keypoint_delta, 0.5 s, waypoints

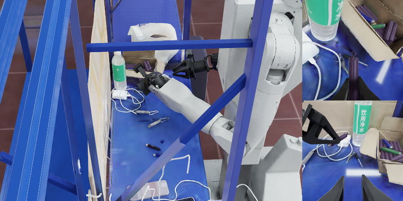R 114 1451 1784, -97 25 -5, -5 0 100, 23. L -30 1477 1729, -29 63 72, 75 -32 58, 12. Camera 1564, 0 68 74, 100 0 0

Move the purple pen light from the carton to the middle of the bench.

R500500500500500505500500496 L463484422505475515524474532
